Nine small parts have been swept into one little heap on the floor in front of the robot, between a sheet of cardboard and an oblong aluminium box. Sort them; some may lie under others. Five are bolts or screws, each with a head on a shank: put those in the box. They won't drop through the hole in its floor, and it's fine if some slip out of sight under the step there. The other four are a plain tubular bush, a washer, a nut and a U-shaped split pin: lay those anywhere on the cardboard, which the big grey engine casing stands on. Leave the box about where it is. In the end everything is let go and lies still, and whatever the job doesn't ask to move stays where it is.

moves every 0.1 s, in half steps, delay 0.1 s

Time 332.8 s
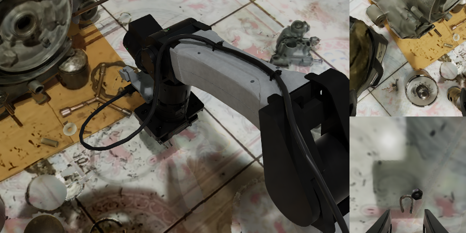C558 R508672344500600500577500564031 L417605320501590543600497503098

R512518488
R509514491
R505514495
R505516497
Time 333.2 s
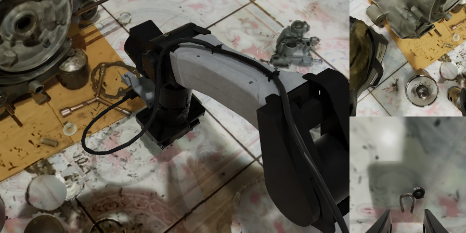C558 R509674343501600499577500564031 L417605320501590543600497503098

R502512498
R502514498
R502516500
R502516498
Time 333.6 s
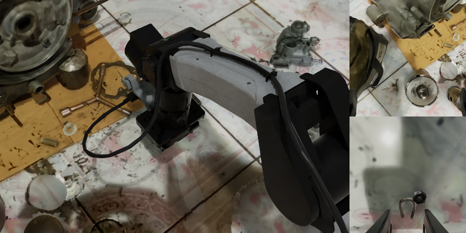C558 R509676343501600499577500564031 L417605320501590543600497503098

R502514498
R502508500
R502508498
R502508498
R502508498
R502508498
R502508498
R502508498
R502508498
R502508498500500500495
R502508498500500500495
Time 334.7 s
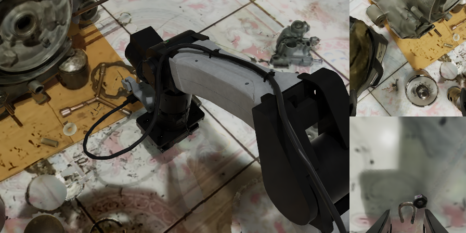C558 R509677343501600499577500564030 L417605320501590543600497503098

R502508498498500500494
R505508497498500500494
R505508497498500500494
R505508497498500498494
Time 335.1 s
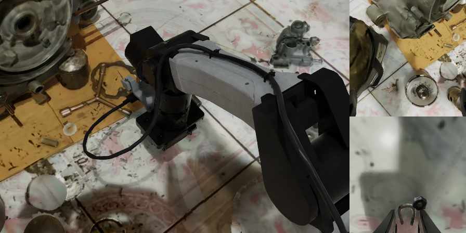C558 R509677343500600500577500564022 L417605320501590543600497503098

R505508497498500498494
R505508495498500498494
R505508495498500498494
R505508495496500497495
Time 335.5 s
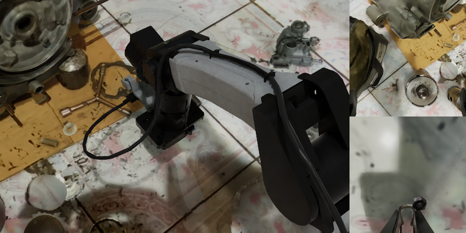C558 R509677343500600500577500564014 L417605320501590543600497503098

R505508495496500499495
R505508495496500499495
R505508495498500498507
R505508495
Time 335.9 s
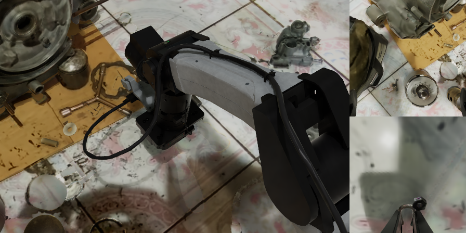C558 R509677343500600500577500564014 L417605320501590543600497503098

R505508495
R505508495
R505508495
R505508495
R505508495
R505508495
R497490504502500502500
R492474513505500505500
R484450516505500505500
R477424517505500505500
R446420527512500512500
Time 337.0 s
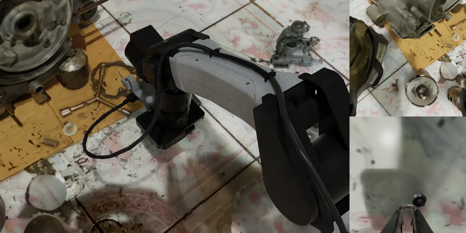C558 R509675343501600499577500564014 L417605320501590543600497503098

R419432531518500517500
R422450521516500516500
R421468517514502516500
R417480518512502516500
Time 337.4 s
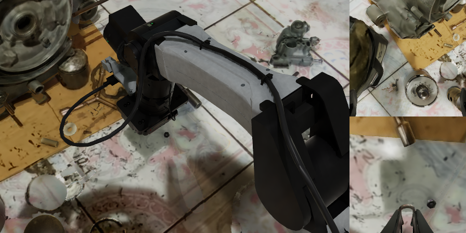C558 R499667346495600505576500565014 L417605320501590543600497503098

R418480523514502516500
R412480522514502518500
R409478525516504518500
R413476526516504518500
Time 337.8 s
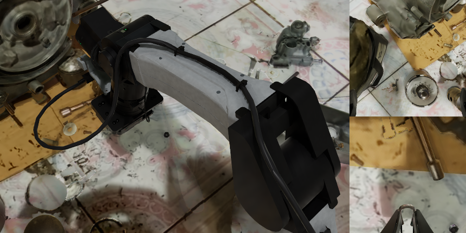C558 R487668348490599511576501565014 L417605320501590543600497503098

R428490522510502514500
R443498520507502509500
R454502522507502507500
R461500519505502507500
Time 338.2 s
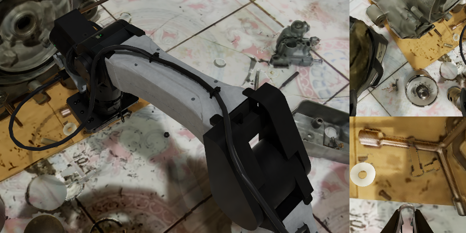C558 R477671350486598514576502565014 L417605320501590543600497503098

R463492517505502507500
R467486516507502507500
R474484510505502507500
R480486509505500505500
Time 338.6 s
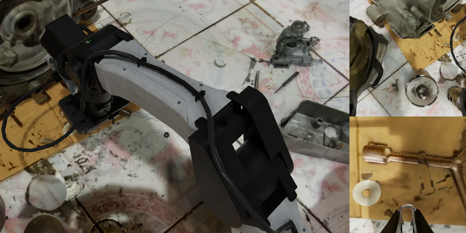C558 R473674351485598514577502564014 L417605320501590543600497503098

R482488512505500507500
R484490512505500507500
R486490510505500505500
R491494507
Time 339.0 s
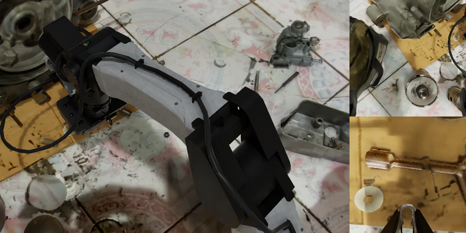C558 R472675351484598515577503564014 L417605320501590543600497503098

R493496505
R493496505
R493494503502500502514
R496496501502500502511
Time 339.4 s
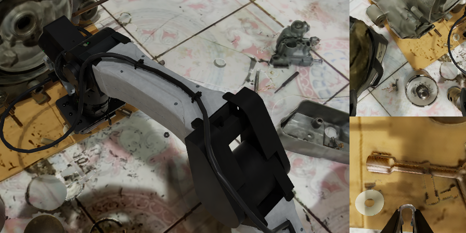C558 R472675352483597516577503564017 L417605320501590543600497503098

R496496501502500502505
R498496500
R496492501
R496492501
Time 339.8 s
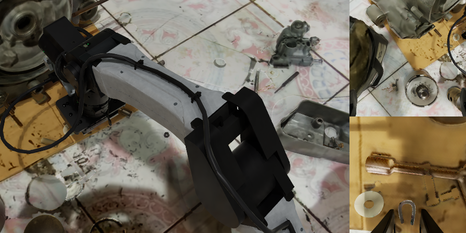C558 R471675352483597516577503564025 L417605320501590543600497503098

R496492501
R498492502
R498492502
R498492502
R498492502
R498492502
R498492502
R498494502
R498494502
R498494502
R498494502
R498494502
R498494502
R498494502
R498494502
R498494502
R500494502
R500494502
R500494502
R500494502
R500494502
R500494502
R500494502
R500494502
R500494502
R501466506504500503500
R505438511505500505500
R533436507502502500500
R562444503496504497500
R585464496489504490500
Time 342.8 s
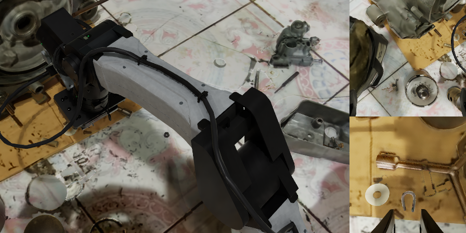C558 R472668352482597517577503564025 L417605320501590543600497503098

R602498492484506484500
R599522488482504483500
R594530479480502483500
R592526477480502483500
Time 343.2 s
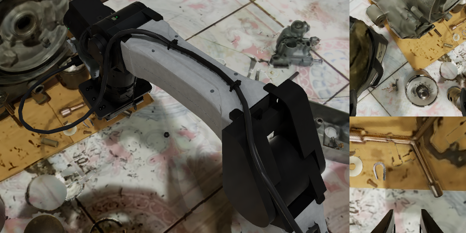C558 R485664351488598513579502561025 L417605320501590543600497503098

R567516485488502488500
R561512486487502490500
R561514482488500488500
R565516481486500488500
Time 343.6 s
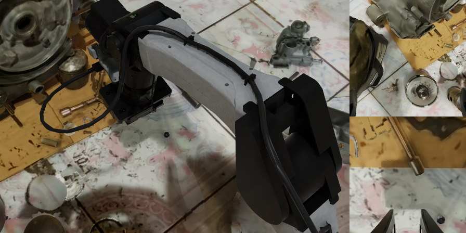C558 R493665350493599508580501560025 L417605320501590543600497503098

R561516484487502490500
R554514488489502490500
R546514486489500490500
R542514486491500493500
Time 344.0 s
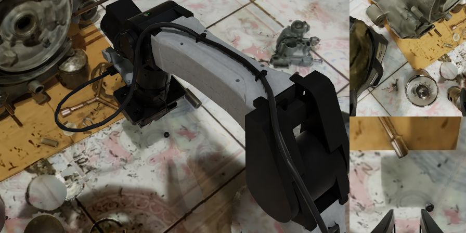C558 R499666349496600504581501559025 L417605320501590543600497503098

R542514486491500493500
R542512488491500493500
R542512490491500493500
R538512487491500493500
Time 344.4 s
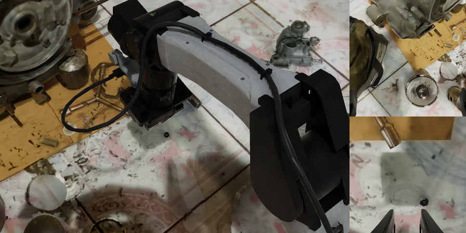C558 R502666348498600502581501559025 L417605320501590543600497503098

R532512486493500493500
R528510488493500495500
R526510488493500495500
R526510490493500495500
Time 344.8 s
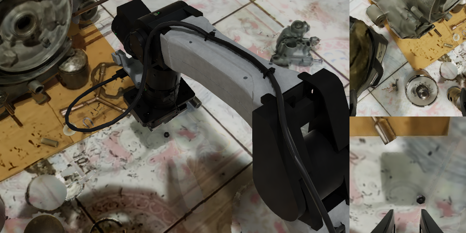C558 R503667348498600502581501559025 L417605320501590543600497503098

R526510490493500495500
R519508493495502495500
R511506495
R505504497
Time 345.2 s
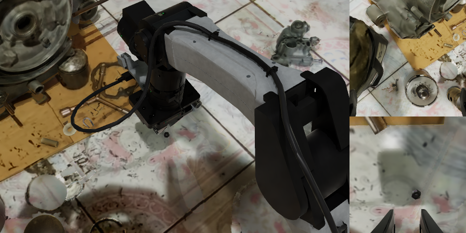C558 R506668347500600499581501559025 L417605320501590543600497503098

hold
hold
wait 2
R508516503
R511528506500498500500
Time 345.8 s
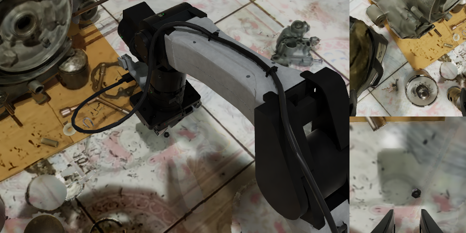C558 R507668346501600498581501558025 L417605320501590543600497503098

R515534508
R511530510
R507524505
R502516502
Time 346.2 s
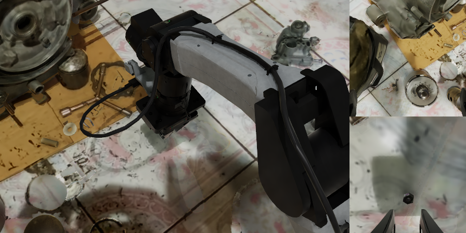C558 R509672347501600498581501558025 L417605320501590543600497503098

R500512502
R497508504
R497508504
R497508504
R497508504
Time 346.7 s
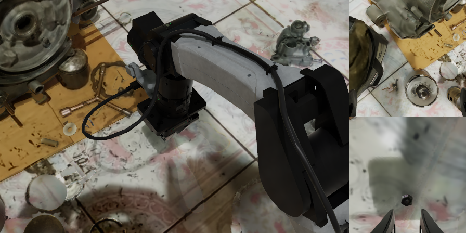C558 R510673347501600498581501559025 L417605320501590543600497503098

R500514502
R500518500
R502522498
R502524498
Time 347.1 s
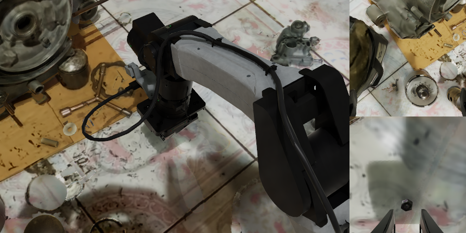C558 R509674347500600499581501559025 L417605320501590543600497503098

R502522498
R500520500
R502518498
R502518498
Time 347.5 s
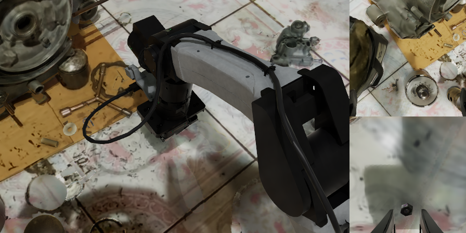C558 R509676347500600499581501559025 L417605320501590543600497503098

R502518498
R502516498
R502516498
R502516498
R502516498
R501516496
R500514498
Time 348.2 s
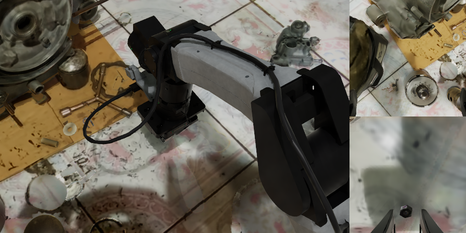C558 R509676347500600499581501559025 L417605320501590543600497503098

R500508498
R500506498
R500506498500500500495
R500506498500500500495
R501506496498500500494
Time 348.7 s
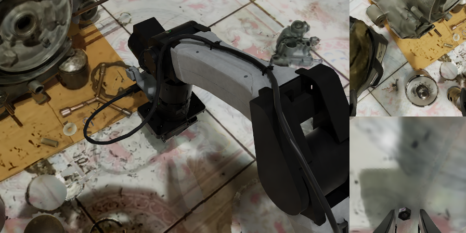C558 R510677347500600499581500559022 L417605320501590543600497503098

R499506496498500500494
R499506496498500500494
R499506496498500500494
R501506496498500500495
